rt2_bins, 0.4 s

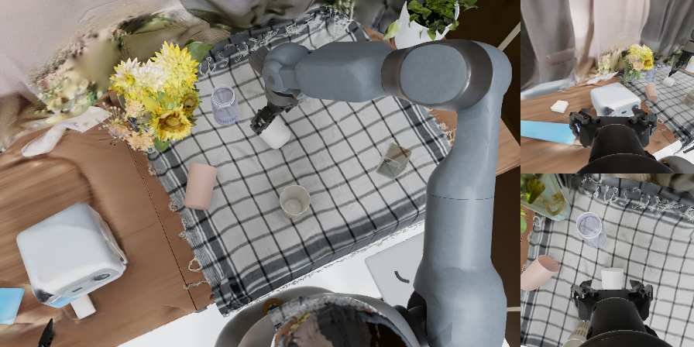R 540 -173 98, 7 6 -100, 30 -95 -3, 95. L 295 456 261, 75 -31 -58, -37 -93 3, 103. Camera 113 48 1184, 28 -12 -95, -40 -92 0

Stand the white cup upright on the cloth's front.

0 128 128 128 125 129 126 23 128 128 128 128 128 128 0
